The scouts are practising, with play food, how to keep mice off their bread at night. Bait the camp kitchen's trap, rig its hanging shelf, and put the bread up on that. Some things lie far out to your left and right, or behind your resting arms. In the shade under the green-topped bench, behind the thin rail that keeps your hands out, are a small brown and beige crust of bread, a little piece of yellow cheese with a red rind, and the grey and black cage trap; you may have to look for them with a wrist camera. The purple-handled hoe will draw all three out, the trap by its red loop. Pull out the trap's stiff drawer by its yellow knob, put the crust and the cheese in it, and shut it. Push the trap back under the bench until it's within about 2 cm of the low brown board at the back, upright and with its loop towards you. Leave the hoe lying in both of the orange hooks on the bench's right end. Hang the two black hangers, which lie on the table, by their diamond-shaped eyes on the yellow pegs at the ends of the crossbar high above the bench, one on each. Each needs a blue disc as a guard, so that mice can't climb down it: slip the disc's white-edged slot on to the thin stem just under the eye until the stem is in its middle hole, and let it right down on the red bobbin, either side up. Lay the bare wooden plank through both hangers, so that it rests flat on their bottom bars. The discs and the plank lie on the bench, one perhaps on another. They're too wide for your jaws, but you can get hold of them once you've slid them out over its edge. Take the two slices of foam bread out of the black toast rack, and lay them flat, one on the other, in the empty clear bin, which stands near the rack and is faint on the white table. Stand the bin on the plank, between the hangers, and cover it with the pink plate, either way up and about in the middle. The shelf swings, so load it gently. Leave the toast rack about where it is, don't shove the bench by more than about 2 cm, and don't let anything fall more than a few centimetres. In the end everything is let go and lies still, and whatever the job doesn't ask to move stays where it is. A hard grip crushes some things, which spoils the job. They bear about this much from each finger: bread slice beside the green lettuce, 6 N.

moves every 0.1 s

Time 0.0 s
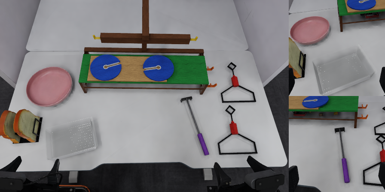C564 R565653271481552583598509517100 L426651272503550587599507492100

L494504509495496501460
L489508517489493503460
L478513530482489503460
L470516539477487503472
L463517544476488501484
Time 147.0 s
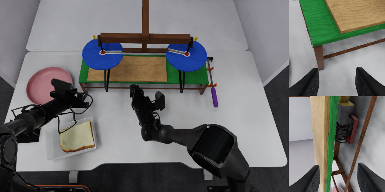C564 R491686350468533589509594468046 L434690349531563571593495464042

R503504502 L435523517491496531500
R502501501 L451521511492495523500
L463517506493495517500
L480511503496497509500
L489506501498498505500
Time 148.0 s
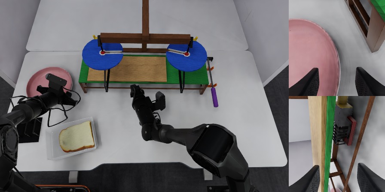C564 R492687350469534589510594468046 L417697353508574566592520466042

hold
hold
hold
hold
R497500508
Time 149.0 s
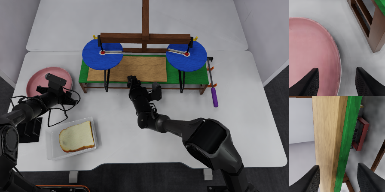C564 R488686362469533589509594468046 L417697353508575566593519468042

R489503528
R492504522
R495504512
R497504505
R499513501
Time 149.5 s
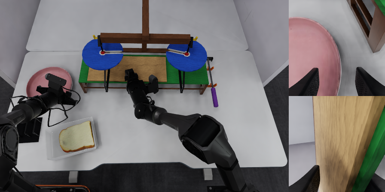C564 R485687369469534589510594468046 L417697353508575566593519468042

R499521500
R499526500
R499526501
R500526499
R500525497
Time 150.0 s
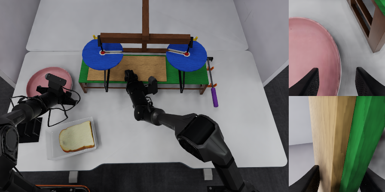C564 R485689370469529590508596472046 L417697353508575566593519468042

R501525489496499498500
R501525481495499498500
R501525475495499498500
R502525470495499498500
R500525467494498498500
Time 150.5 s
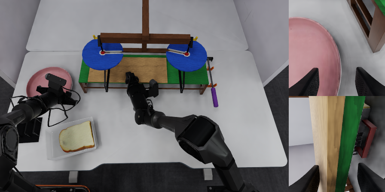C564 R486689367470528591506596473047 L417697353508575566593519468042

R499525465494498497500
R498526465494498497500
R497525466494498497500
R497525473494498497500
R497525480493497497500
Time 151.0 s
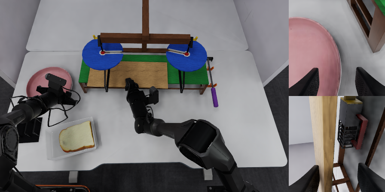C564 R486689360470527592506596474047 L417697353508575566593519468042

R498515485493497497500
R498506486493497497500
R498500487494498497500
R498494490495498497500
R496489492497498498500
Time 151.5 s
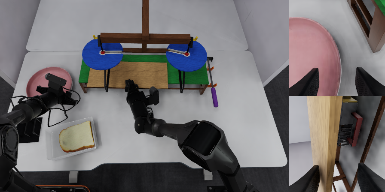C564 R486688357469533589509594468046 L417697353508575566593519468042

R495484493
R496487494
R496492495
R496496496
R496497496
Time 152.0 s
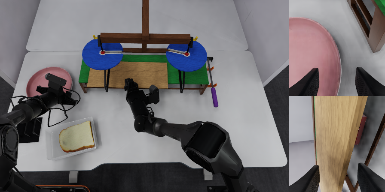C564 R486685357469534589510594467046 L417697353508575566593519468042

R496497496
R496497496
R496498497
R498499498
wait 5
R502501500
R504500500
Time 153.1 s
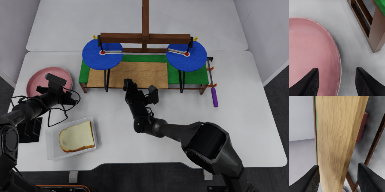C564 R485685356468534589510594468046 L417697353508575566593519468042

R504500500
R503500500
R501501501500500500463
R501501501500500500463
R501500501500500500477
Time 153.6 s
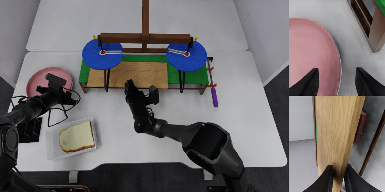C564 R485685355468534589510594467013 L417697353508575566593519468042

hold
hold
hold
hold
R501491498501500500488
R501482496500500500488
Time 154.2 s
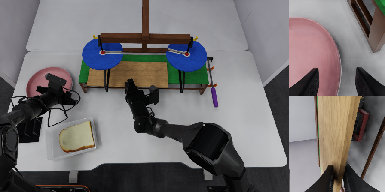C564 R485682356468532589507595468010 L417697353508575566593519468042

R501475493500500498489
R502476490499499496491
R506486480506497499493
R510492471513496502494
R515496468521495502494
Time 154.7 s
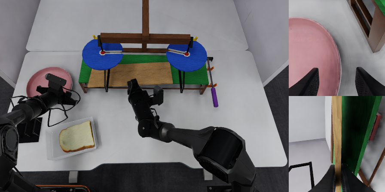C564 R489674350467525591506597475006 L417697353508575566593519468042

R516493469526494500495
R510483480522495495495
R504472490518497492495
R500473498512500495495
R500475500509501498495
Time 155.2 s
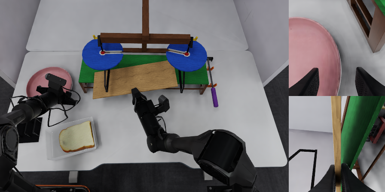C564 R492673343463512592517598494006 L417697353508575566593519468042

R500481501507501501495
R500483501506501502495
R500484502506501503495
R500484501506501503495
R500486501505501502495
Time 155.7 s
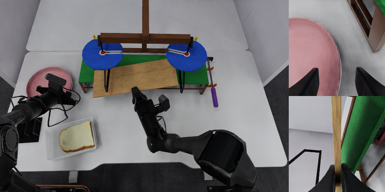C564 R493671343463509593517598497006 L417697353508575566593519468042

R499489501503501502495
R499494500
R499497501
R500498501
hold
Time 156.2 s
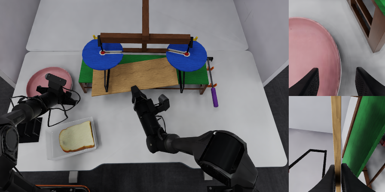C564 R492669343463507593516599500006 L417697353508575566593519468042

hold
hold
hold
R500499499500502500495
R499498498501504500495
R498497497502505500495
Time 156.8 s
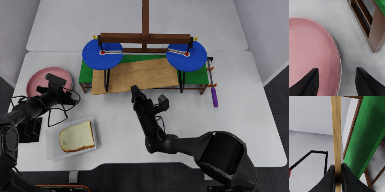C564 R492668343465506594516599499006 L417697353508575566593519468042

R498497497502506500495
R499501498501504499495
R500506499
R508507500
R515506500
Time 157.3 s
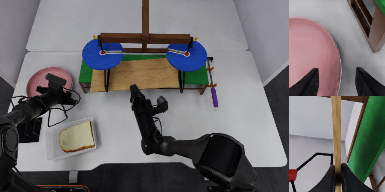C564 R492666342470504595515599501006 L417697353508575566593519468042

R523504500
R529501500
R532498501
R531498501
R531499501
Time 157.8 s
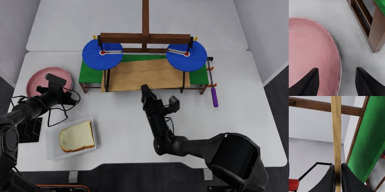C564 R503664342470504595516599501006 L417697353508575566593519468042

R530499500
R527500500
R523500499
R514502499
R507503499
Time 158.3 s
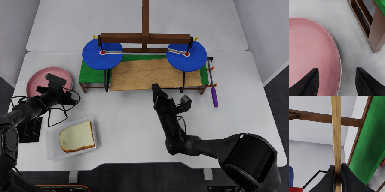C564 R512663342470504595515599501006 L417697353508575566593519468042

R503502499499499502495
R503499499499499506495
R503497499499499508495
R504496499499499509495
R504496500499499510495
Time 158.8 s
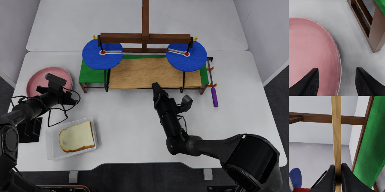C564 R512660342469501595506600501006 L417697353508575566593519468042

R504497500499499510495
R504499500499500507495
R504499499500500503495
R504500499
R504500499
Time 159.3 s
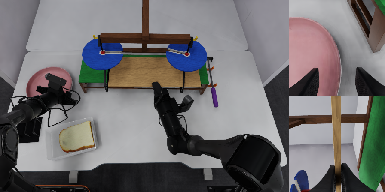C564 R512659342469500595499600500006 L417697353508575566593519468042

R496502499
R489502499
R481502500
R476502500
R477503500
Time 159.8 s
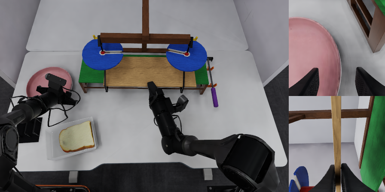C564 R508659342469499595498600500006 L417697353508575566593519468042

R479505500
R486506500
R492506501
R497509501
R498512501
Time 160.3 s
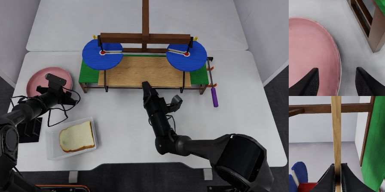C564 R503659342469499595498600501006 L417697353508575566593519468042

R498515500
R498515500498500499495
R499510500
R499505500
R499504500
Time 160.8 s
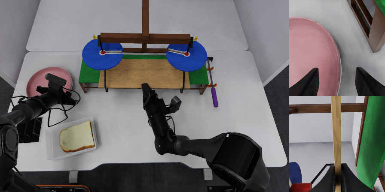C564 R502662342469501595499600499006 L417697353508575566593519468042

R499504500
R500504500
R500504500
R500503500
R500502500
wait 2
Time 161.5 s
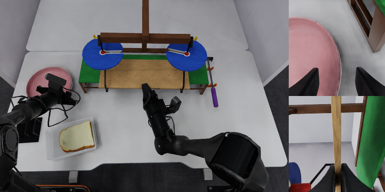C564 R502663342469501595499600499006 L417697353508575566593519468042

hold
hold
R499501500
R499502500
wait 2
R500501500500500500525
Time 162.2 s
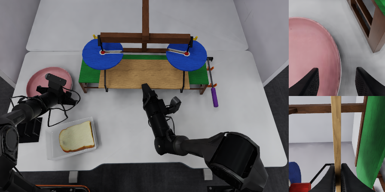C564 R502663342469500595499600499009 L417697353508575566593519468042

R500501500500500500525
R500501500500500500518
hold
hold
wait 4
R503501490498500500500
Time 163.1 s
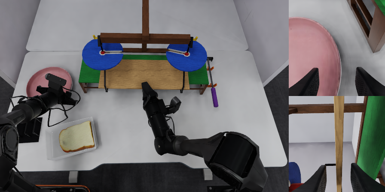C564 R502663342469500595499600500029 L417697353508575566593519468042

R506501481497499499500
R510502470496499498500
R514502464495499497500
R499503463498494488500
R483504465501488480500
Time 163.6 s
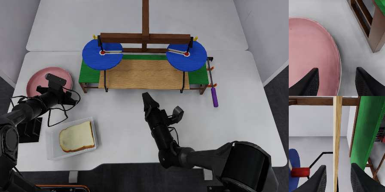C564 R502663330464504593506600498029 L417697353508575566593519468042

R464508467505481470500
R452514466505476464500
R444519465506473461510
R441518465508471461510
R441517465509470462505
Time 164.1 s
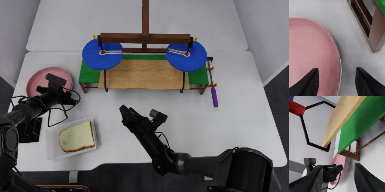C564 R482665319441516579547586518039 L417697353508575566593519468042

R442520464510470461500
R443523463511469462500
R445526463511468462500
R448526463511467463500
R450526463511466464500
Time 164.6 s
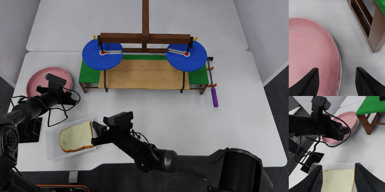C564 R458670307425536556566551555039 L417697353508575566593519468042

R452527463512464467500
R453527463512462469500
R454529465511461471500
R454529465512459473500
R454532466512458476500
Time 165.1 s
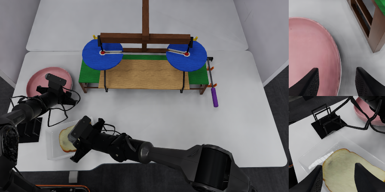C564 R436678297422556526540514591039 L417697353508575566593519468042

R455534464511455478500
R459535462510456482500
R465536461511456485500
R477531466509463489500
R486525470507470491500
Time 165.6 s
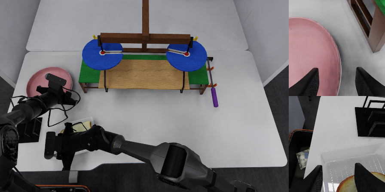C564 R418691287427568496489494599039 L417697353508575566593519468042

R496514478503481494500
R502506484500489495500
R506502488498494496500
R506501490497496496500
R506501490497497496500
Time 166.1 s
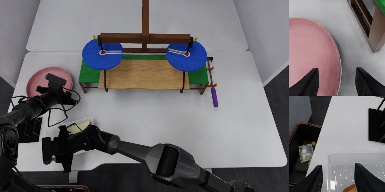C564 R416693284429570491478490597039 L417697353508575566593519468042

R506501490497497496500
R505501492497498497500
R504500494498498498500
R502498497
R500498499
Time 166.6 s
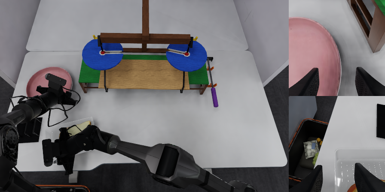C564 R418694282432572488475493597039 L417697353508575566593519468042

R500497500
R499497500
R499498500
R499498500
R499498500
R500498501
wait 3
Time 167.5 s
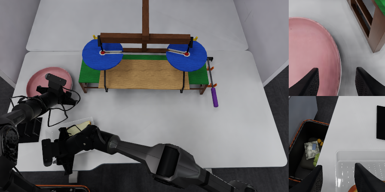C564 R418693282432572487475493597039 L417697353508575566593519468042

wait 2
R498507500
R496514499
R494520499
R493525499
R493526499
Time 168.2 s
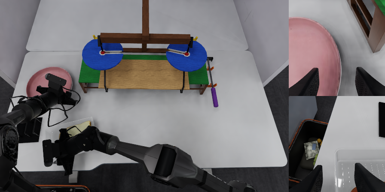C564 R417698282432572487475494597039 L417697353508575566593519468042

R493523499
R494515499
R496509499
R497505499501500501461
R497504500501500501461
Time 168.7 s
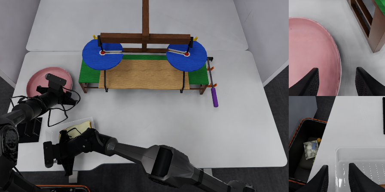C564 R416701282432572487475494597014 L417697353508575566593519468042

R498505500501500501476
R499505499
R499505499
R500505499
R500505499
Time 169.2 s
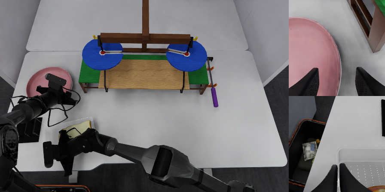C564 R415701282431571488475493597002 L417697353508575566593519468042

R504496498
R507486498
R512476498
R514466499499500499499
R522456507496502499499
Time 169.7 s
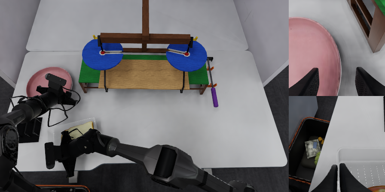C564 R418700281432573487476495597002 L417697353508575566593519468042

R530449515494504499499
R542445522493506498499 L501507503
R550444529491509498499 L500514506
R555444527492510498499 L500520509
R557445523493510498499 L501521512
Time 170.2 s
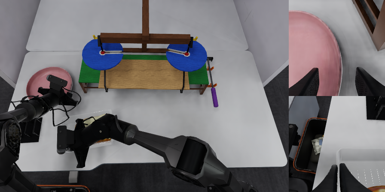C564 R436681287434574486486506599002 L416702354507576565593519469042

R559446519495510499499 L502519512
R560448516497509500499 L503516512
R561450516498509500499 L503509508
R561451516499510501499 L503503506
R561451518499510502499 L503499504502501499460
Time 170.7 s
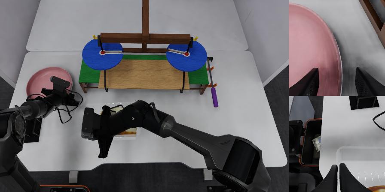C564 R459663292432573492499511599002 L416708356507576565593519468035

R562452520500510502499 L503497504502501499460
R557454529503508503499 L504489505502501499473
R553456537505506503499 L505482506501501499493
R541466551510502502499 L504473504501501500495
R530473560513498501499 L503464503501501501495
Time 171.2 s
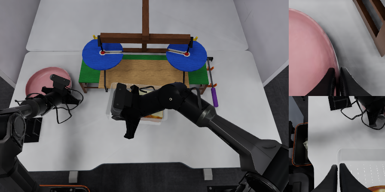C564 R477649304430571501509508599002 L417706357508576564593517468006

R519483562514495500499 L500463501502501501495
R514494561512495498499 L498467499
R511501545507495497499 L497478499
R509503531504496498499 L496485500
R508499515503497498499 L496489502
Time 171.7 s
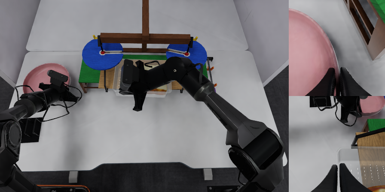C564 R482649327431572507504495600002 L419698356510576564593516466006

R506495506 L496490502
R505492502 L496490503502499502495
R505491502 L496490503
R505492501 L496492502
R505492501 L498495502
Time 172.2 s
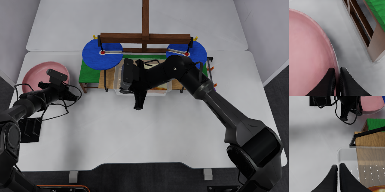C564 R483648327431572506503495600002 L418696357510575565593517467006

R504493502 L498498501
R504494502 L498499501
R502496501
R501497500
R500498499
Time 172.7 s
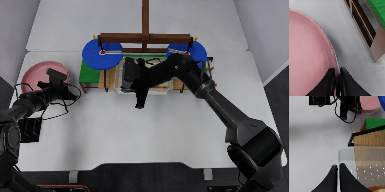C564 R483647328431572506503494600002 L418695357509575566593518467006

R500498499
hold
hold
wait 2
R500503506
R500506512
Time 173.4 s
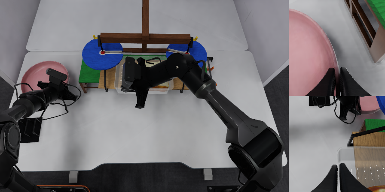C564 R484647328431572507503493600002 L418695357509575565593518467006

R500509518
R499513522
R499514522
R498514521
R498512516
